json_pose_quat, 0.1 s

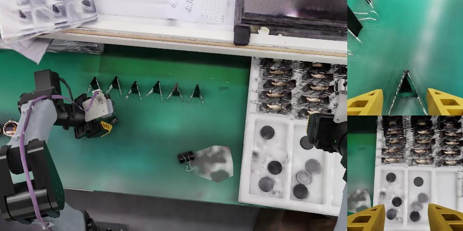R 274 -278 314, 51 -1 -86, 0 -100 1, 38. L 309 218 43, 19 -63 -75, -94 -33 4, 39. Camera 57 10 1046, 27 3 -96, 10 -100 0
{"right": {"position": [0.274, -0.278, 0.314], "rotation": [0.006, 0.965, 0.002, 0.262], "gripper": 0.038}, "left": {"position": [0.309, 0.218, 0.043], "rotation": [0.220, 0.768, -0.535, 0.276], "gripper": 0.039}}

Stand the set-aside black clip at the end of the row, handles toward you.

{"right": {"rotation": [0.006, 0.965, 0.001, 0.262]}, "left": {"position": [0.310, 0.216, 0.046], "rotation": [0.216, 0.765, -0.541, 0.275], "gripper": 0.041}}
